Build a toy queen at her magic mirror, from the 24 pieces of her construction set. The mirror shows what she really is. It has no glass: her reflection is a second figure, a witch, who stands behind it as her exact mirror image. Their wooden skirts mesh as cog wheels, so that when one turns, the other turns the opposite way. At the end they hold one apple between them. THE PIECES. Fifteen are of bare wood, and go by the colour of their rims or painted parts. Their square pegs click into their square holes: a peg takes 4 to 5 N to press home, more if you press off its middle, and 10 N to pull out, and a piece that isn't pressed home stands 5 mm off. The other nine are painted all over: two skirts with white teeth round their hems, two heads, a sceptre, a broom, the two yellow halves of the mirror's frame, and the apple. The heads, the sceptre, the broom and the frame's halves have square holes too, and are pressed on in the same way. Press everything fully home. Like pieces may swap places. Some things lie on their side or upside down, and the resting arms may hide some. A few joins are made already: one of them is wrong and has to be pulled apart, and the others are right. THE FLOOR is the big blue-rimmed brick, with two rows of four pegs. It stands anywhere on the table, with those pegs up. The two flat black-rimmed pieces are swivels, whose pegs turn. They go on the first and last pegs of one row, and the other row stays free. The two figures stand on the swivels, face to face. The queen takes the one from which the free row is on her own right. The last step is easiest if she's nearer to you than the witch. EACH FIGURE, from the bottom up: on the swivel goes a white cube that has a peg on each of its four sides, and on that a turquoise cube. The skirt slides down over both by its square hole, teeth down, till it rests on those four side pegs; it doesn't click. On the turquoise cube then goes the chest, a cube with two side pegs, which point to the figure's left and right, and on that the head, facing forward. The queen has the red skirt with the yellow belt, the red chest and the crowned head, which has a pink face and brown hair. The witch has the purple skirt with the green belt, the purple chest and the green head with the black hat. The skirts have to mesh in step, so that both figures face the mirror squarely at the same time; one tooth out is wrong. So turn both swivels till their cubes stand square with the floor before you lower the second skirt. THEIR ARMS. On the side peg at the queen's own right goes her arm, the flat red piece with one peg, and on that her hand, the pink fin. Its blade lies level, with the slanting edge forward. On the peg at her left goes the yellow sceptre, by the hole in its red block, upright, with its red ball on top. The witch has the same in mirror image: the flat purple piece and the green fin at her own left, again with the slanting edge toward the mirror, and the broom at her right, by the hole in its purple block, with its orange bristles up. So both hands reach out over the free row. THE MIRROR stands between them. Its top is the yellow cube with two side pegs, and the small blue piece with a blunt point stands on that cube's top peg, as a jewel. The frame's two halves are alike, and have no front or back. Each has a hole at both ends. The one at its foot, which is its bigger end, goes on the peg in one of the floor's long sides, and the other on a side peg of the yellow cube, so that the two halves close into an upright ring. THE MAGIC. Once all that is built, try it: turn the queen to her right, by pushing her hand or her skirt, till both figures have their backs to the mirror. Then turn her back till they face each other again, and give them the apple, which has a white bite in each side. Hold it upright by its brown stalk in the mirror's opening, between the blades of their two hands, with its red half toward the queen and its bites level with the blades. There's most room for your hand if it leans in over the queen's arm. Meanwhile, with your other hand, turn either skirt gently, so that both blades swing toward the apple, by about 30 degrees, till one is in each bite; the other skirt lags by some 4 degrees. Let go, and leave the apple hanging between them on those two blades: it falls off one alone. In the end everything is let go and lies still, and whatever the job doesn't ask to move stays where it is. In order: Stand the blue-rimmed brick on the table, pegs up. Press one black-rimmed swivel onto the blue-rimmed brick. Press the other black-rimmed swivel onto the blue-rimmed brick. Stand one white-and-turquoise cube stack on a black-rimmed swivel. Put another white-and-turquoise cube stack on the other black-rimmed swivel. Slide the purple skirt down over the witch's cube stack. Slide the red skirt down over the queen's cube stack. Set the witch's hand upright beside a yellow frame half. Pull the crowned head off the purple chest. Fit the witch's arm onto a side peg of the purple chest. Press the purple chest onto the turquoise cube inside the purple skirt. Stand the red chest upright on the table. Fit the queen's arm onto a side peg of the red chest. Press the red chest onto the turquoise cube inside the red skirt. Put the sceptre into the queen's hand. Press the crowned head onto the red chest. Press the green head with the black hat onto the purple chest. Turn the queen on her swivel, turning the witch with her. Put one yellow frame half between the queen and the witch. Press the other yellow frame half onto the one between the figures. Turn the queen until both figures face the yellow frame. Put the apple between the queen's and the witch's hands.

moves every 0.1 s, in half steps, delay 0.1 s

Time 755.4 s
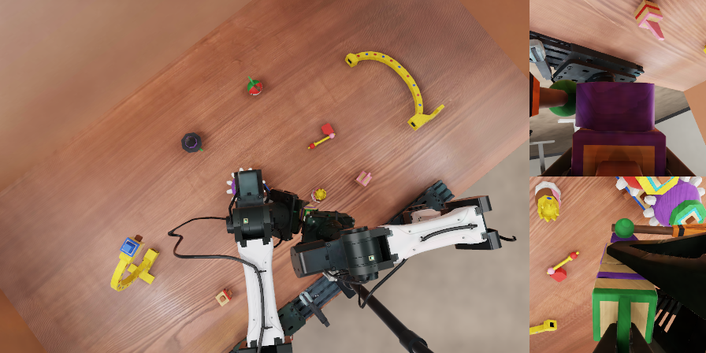C584 R525750255475590535404471506005 L525763256570570511510475596031

R501496506 L450560499483490532490
R501496506 L451560498481490531490
R501494506 L451560498482490529490
R499494507 L454558497482492529490
R498494509 L454558497482492529490
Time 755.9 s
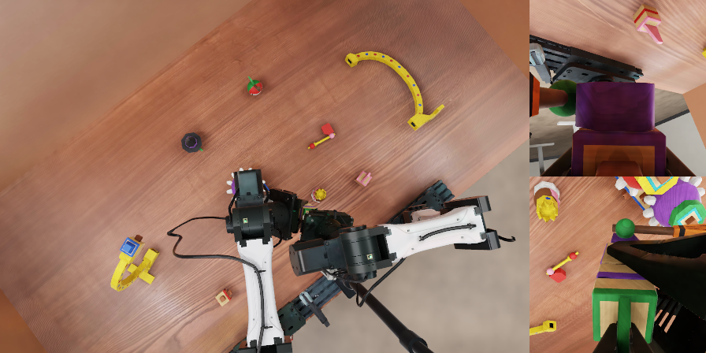C584 R525750255475590535404471506005 L524764257570571511510475596031

R498494509 L455558496482492529490
R499492507 L455556496482492529490
R501492506 L455556496482492529490
R501492506 L455556496482492529490
R501492506 L456556494482492529490
R501494506 L461548495485494526490
R502494507 L467542497487494523490
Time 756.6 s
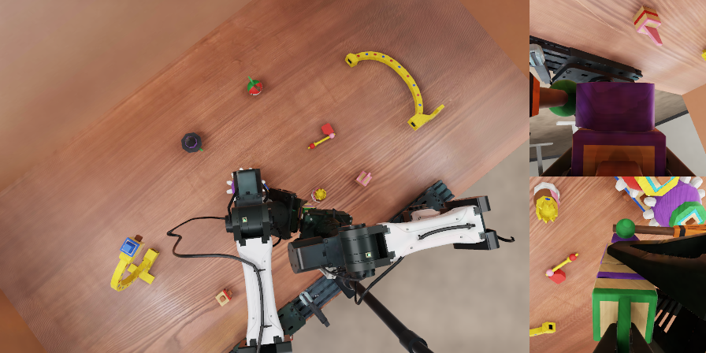C584 R525750256475591534404472505005 L524764257570571511509476597031

R504496505500498503496 L472536496490496520490
R504498505499496504496 L477530497491496515490
R505498506499496504496 L482526496492498514490
R508500506 L490518497493500509490
R511500506499498504496 L497510498495500506490
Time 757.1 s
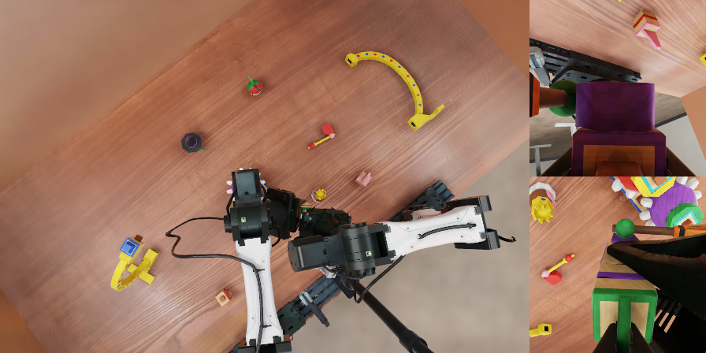C584 R524751256473590533405470504005 L523764257569571512508476597031

R511500506499496504496 L501504498498502503490
R511500506499496504496 L506498499500502500490
R511502506 L508494499501502498490
R509506505 L512488497502504497490
R509510505504500498496 L514484495504504495490
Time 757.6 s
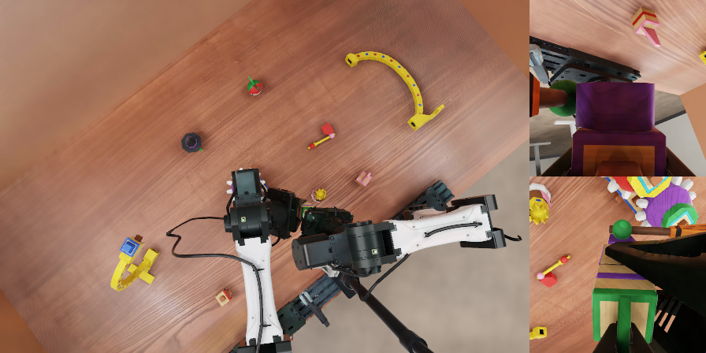C584 R524751256470590533406467503005 L523764257570570512508476597031

R511516506503498502496 L516480495503504492490
R512522507502496504496 L519474495505504491490
R511524511497496498496 L525468494506506489490
R509526515491496488496 L528462494505506486490
R504526511495500481496 L528460494508506486490
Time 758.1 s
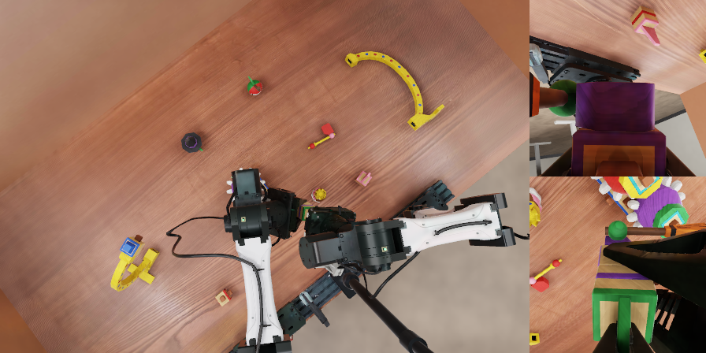C584 R525751257465589529407463502005 L523764257570570512508476597031

R502524507500502474496 L531458493508506486490
R500524503509504479496 L532454492509506485490
R502526501514506485496 L532452492509506485490
R506530505515504494496 L532450492509506482490
R511534506511502499496 L533448490509506482490
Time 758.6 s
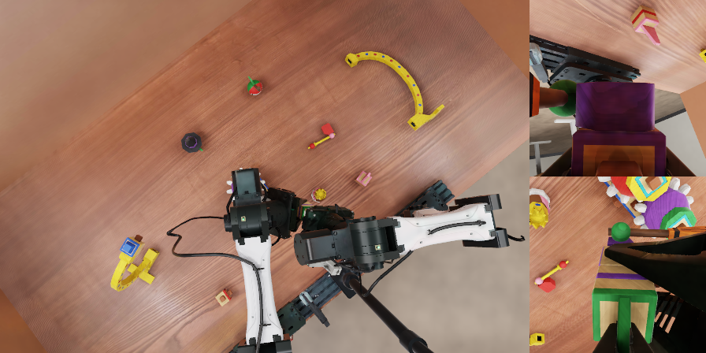C584 R525751256469590531406466503005 L524764258570570512508476597031

R513536513504498495496 L535446491510506480490
R513536515496496489496 L539440492512506479490
R509534515496498479496 L540438491512506479490
R509534512497500478496 L540438491512506479490
R505532509500500480496 L539440489510506477490
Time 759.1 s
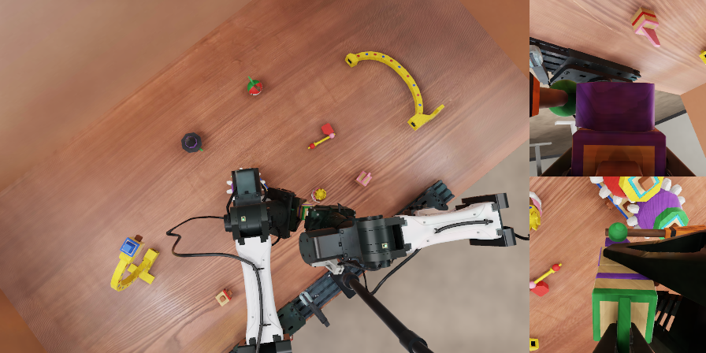C584 R525751257465589528407463503005 L523764258570570512508476597031

R505532509504500482496 L539440489512506479490
R506532512504500482496 L537440491512506479490
R506532512504500482496 L539440489512506479490
R506532512504500482496 L539440489512506479490
R507532511505500484496 L539440489512508479490
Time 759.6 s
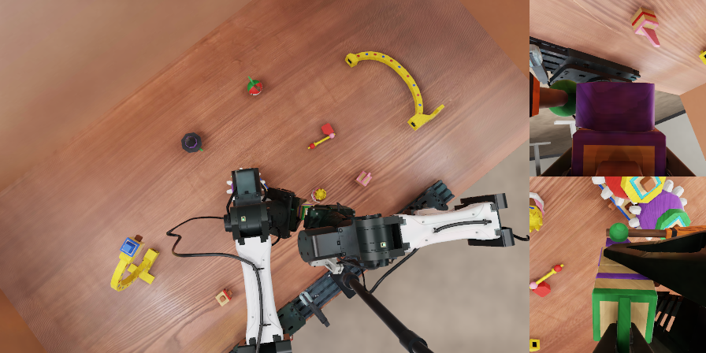C584 R525751257466590528407464502005 L523764258570570512508476597031

R507532511505502484496 L539440489512508479490
R505528509503500487496 L532448492510506480490
R507522508503500490496 L528456494509506485490
R507518508503500492496 L522464494507504488490
R507514508502498494496 L519472495506504489490
R508510506502498497496 L516480495503504492490
R508506506503498500496 L511488496501502496490
R508500506 L507496498498502499490
R509496505502498504496 L501504498497500500490
R506496505
R508498506
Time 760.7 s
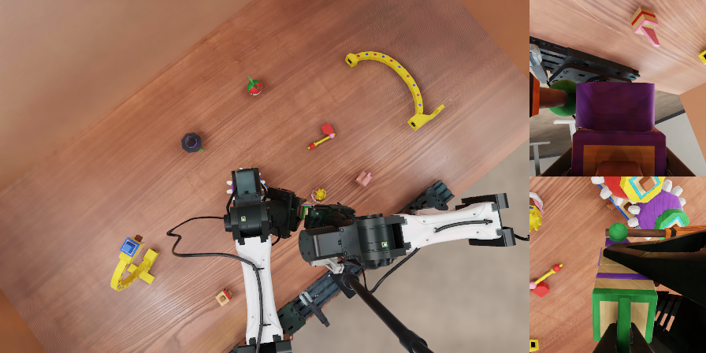C584 R525751257464589528407463502005 L524764258570570512508476597031

R506498505 L501504498
R506498505 L501504498
R506498505 L501504498
R506498505 L501504498
R506498505 L501504498
R506498505 L501504498
R506498505 L501504498
